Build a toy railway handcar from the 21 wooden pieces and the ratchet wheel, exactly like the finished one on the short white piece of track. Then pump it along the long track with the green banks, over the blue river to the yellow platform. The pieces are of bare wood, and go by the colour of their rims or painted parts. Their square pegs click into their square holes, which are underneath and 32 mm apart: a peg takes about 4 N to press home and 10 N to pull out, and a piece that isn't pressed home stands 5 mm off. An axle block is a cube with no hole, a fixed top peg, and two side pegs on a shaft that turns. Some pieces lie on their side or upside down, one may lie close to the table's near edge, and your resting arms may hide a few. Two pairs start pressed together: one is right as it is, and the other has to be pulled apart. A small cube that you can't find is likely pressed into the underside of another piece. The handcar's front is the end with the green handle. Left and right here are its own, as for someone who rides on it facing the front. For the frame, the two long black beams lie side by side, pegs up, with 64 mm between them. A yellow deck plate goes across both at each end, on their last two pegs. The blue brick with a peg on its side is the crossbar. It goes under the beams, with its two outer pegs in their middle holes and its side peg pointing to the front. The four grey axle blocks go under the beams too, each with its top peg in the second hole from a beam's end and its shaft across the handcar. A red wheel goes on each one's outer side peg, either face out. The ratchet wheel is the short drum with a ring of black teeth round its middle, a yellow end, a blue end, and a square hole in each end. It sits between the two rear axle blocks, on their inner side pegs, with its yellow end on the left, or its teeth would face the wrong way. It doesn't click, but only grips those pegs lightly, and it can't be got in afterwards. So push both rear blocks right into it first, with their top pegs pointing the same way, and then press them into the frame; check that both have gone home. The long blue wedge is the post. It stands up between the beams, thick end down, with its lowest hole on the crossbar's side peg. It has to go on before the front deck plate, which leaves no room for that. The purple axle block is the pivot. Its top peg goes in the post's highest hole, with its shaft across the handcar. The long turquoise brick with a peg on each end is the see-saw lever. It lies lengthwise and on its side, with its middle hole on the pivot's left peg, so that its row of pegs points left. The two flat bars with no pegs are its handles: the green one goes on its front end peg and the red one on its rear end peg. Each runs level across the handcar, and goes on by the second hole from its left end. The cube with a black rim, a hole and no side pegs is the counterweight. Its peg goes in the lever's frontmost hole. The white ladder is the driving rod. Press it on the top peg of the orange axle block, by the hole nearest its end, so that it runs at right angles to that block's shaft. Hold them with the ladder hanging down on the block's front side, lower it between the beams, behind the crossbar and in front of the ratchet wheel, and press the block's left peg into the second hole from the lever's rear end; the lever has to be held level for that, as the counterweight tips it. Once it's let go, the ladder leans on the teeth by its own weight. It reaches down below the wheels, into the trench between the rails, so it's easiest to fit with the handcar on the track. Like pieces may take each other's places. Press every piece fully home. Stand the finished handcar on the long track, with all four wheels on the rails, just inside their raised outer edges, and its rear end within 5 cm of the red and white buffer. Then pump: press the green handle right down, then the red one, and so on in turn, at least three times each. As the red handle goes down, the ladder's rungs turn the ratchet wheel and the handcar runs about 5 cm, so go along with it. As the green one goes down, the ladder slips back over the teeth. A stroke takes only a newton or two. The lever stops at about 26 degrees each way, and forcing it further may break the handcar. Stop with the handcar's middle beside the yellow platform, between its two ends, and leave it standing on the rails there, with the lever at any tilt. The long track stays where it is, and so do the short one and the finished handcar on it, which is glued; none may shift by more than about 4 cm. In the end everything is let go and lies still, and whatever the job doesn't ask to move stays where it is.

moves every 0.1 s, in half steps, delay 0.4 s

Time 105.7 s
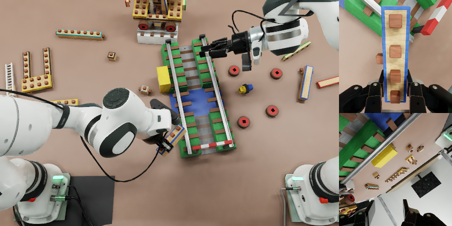C569 R531705393407536500479445419050e627601313 L499727303532594487570467436032e393593280

L492524446506488518490
L498536446506490516490
L502550436504488516490
L508546438500490512490
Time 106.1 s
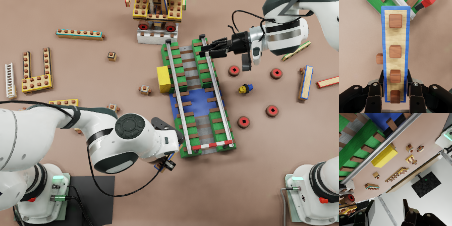C569 R531705394407536500479445419050e627601313 L496730290518598492579481441032e394593277

L514552432498492512490
L518554430498494510490
L518554428498494510490
L518552432496494510490
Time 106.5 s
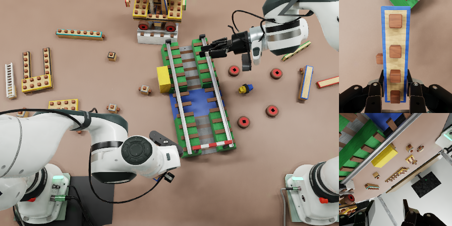C569 R531705394407536500479445419050e627601313 L492734282510600499583491445032e396593278

L518538450496494508490
L520536468498496506490
L522534480
L520534486
